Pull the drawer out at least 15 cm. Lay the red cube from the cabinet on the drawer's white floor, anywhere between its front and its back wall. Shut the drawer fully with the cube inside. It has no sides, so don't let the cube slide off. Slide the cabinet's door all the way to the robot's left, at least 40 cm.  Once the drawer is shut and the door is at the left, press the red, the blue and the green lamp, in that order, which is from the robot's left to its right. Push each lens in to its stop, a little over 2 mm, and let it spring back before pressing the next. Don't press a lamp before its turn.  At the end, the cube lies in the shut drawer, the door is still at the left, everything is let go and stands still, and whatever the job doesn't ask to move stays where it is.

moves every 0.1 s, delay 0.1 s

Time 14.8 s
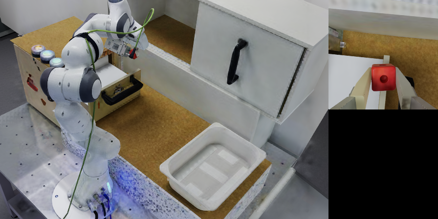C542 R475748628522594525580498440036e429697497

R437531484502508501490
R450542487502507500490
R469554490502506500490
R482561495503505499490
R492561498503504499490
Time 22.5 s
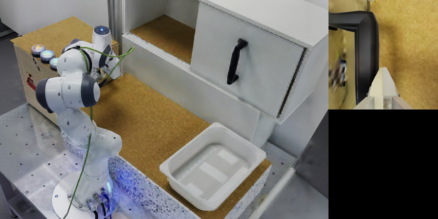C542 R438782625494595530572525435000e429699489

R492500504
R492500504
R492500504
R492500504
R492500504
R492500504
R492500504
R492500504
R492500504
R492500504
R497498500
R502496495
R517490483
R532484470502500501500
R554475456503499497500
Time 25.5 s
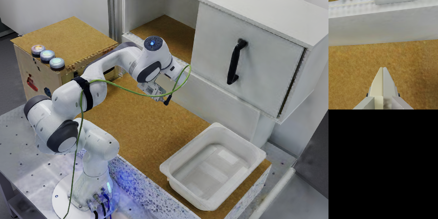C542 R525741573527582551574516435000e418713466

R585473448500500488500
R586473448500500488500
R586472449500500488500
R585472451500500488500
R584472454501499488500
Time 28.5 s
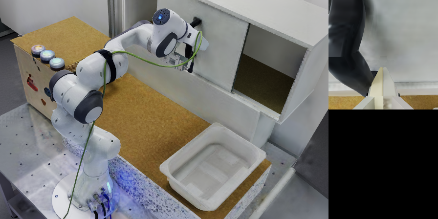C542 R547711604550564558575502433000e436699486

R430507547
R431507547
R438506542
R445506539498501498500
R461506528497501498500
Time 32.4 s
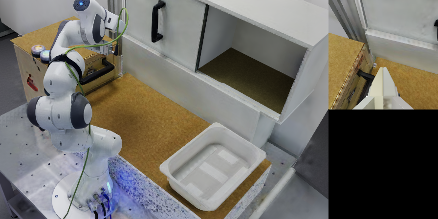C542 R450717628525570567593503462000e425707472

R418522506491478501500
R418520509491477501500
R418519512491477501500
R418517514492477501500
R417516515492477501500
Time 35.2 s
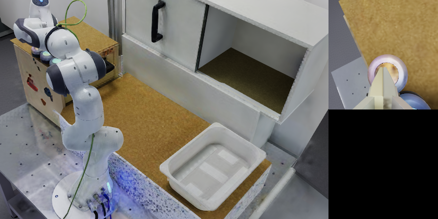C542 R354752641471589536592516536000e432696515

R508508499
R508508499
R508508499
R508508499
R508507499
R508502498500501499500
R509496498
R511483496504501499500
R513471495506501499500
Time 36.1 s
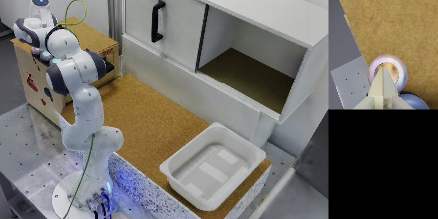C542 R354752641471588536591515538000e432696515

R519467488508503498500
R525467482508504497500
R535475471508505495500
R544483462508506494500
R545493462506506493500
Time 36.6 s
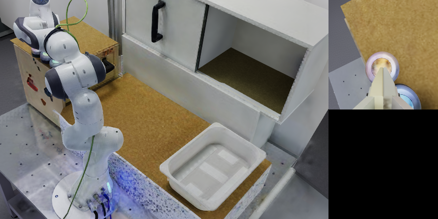C542 R359745639473587542593511536000e433696508

R541500464505506494500
R531505473503504495500
R522508481501503497500
R514504489
R510499494
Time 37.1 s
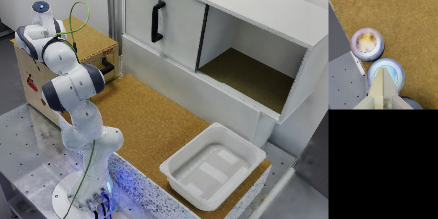C542 R369748629481587545594504533000e433697495

R507497496
R506497497501501500500
R505500497
R505502497500501500500
R504504498
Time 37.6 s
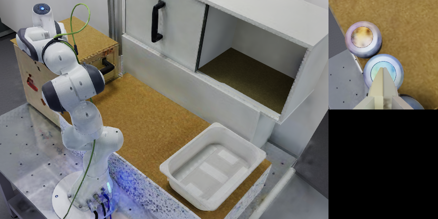C542 R370751629482588543595504532000e434697494

R504507498499501500500
R504507498
R504507498
R504507498
R504507498
R504507498
R504507498
R504507498
R504507498
R504507498
R504507498
R504507498
R504507498
R504507498
R505502497
R505496497501501500500
R507485495504502500500
R509473493506502501500
R516470486508503500500
R522469479509504500500
R531477467510505498500
R538484458510505497500
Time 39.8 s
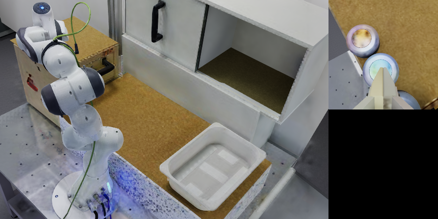C542 R372746627483586548595502531000e434699489

R537493458508505497500
R533500461506504497500
R523505470503503498500
R515508479
R509504487
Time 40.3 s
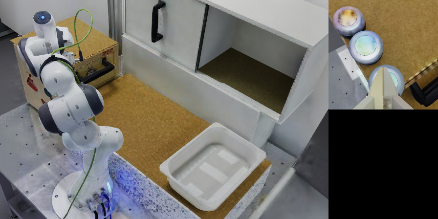C542 R382747616490584553596495526000e435704474

R505499492
R502497495501500501500
R501498496
R500502496500500501500
R500506496499500501500
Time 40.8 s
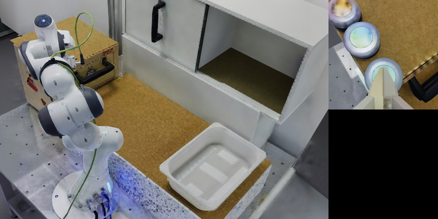C542 R384750615491585552597495525000e435705472

R500506497
R499507497499499500500
R499507497
R499507497
R499507497
R499507497
R499507497
R499507497
R499507497
R499507497
R499507497
R499507497
R499507497
R499507497
R499507497
R499500497
R499494497
R504479498499500501514
R509465499499500501509
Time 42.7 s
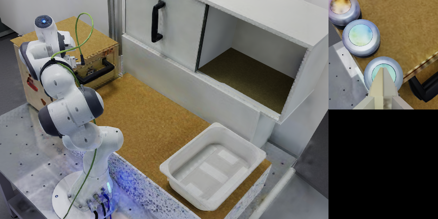C542 R384751614491585551596495526002e435705472

R526454501499500501534
R540446505500500501529
R552445506501500500540
R558448507501501500533
R548457506502501499529
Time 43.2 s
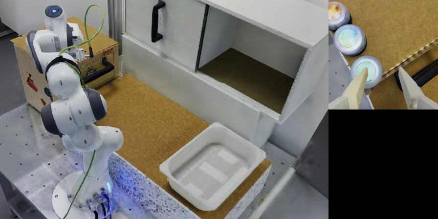C542 R395740615489587549596497527057e437705472

R538464505502501498515
R524474503502501497506
R515479502502502497500
R510482502502502497500
R509483501502502497500
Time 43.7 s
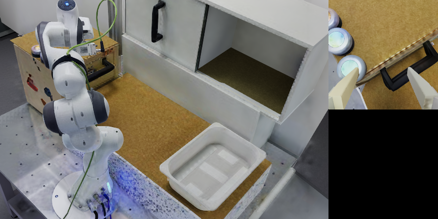C542 R404734616487586549596498528079e439705471

R509483501502502497500
R509483502502502497500
R509485501502502497500
R507490501501502498500
R504495500
hold
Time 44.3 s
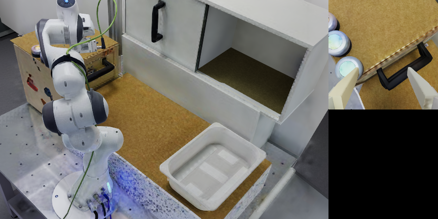C542 R407730617490586550596496527079e438705471

hold
R498502501
R498502501
R499502501
R499502501
hold
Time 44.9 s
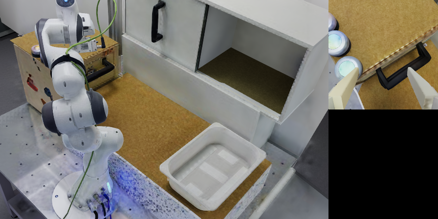C542 R407730617491586550596495526079e438705471

hold
hold
hold
hold
hold
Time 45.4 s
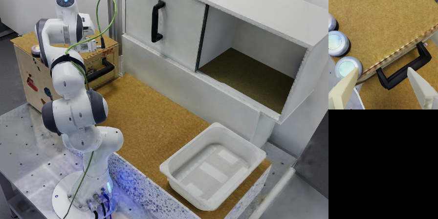C542 R407730617491586550597496526079e438705471

hold
hold
hold
hold
hold
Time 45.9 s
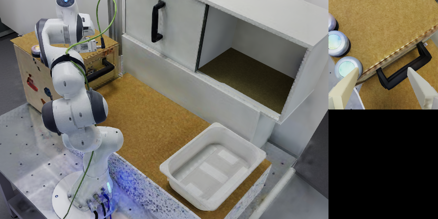C542 R407730617491586550597496526079e438705472

hold
hold
hold
hold
hold
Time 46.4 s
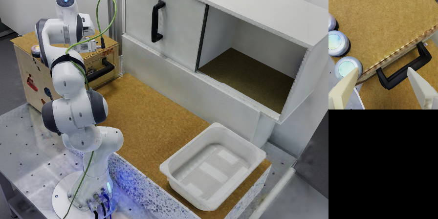C542 R407730617491586550597496526079e438705472

done
